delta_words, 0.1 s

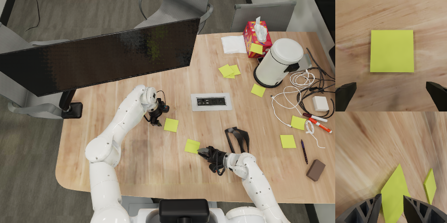R 195 1129 278, -71 59 37, -43 -79 44, 24. L -19 1084 454, 32 95 -7, -21 0 -98, 79. Camera 1164, 1 91 42, 100 -1 0

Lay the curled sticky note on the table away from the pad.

R right 24 up 19 near 15 tipaway 0 open 1 L open 1
